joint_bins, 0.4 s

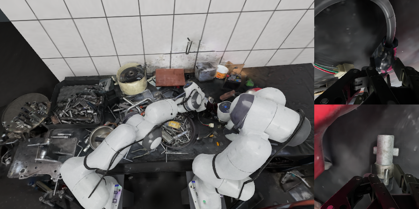R joints -31 12 -2 -150 -87 169 10, 373 -497 33, 13 -32 -94, -64 70 -33, 33. L joints -45 72 -11 -52 -43 132 126, 434 -444 30, -33 -62 -72, 61 -72 34, 35. Camera -94 -25 1127, 51 -1 -86, -4 -100 -2

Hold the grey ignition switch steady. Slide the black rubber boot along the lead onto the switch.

128 128 128 128 128 128 128 0 125 128 128 127 128 130 127 0
